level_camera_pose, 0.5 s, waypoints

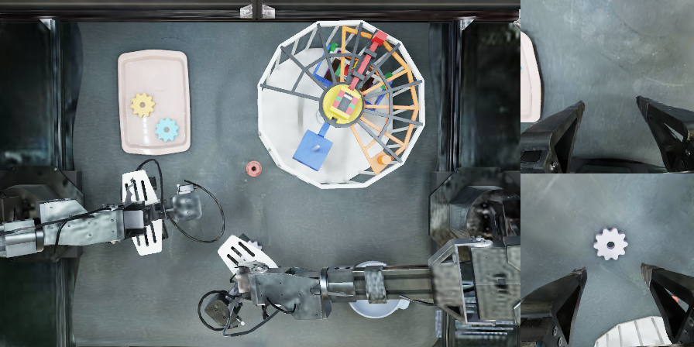R -4 822 -194, -7 100 -5, -73 -2 68, 59. L -206 828 -90, 9 100 2, 20 0 -98, 60. Camera 897, 1 100 -3, 100 -1 0
R499705202493600495427498568059 L449707228509600502520500402060

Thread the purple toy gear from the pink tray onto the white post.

R499709200493600495427499569060 L458710227510599502519500402060
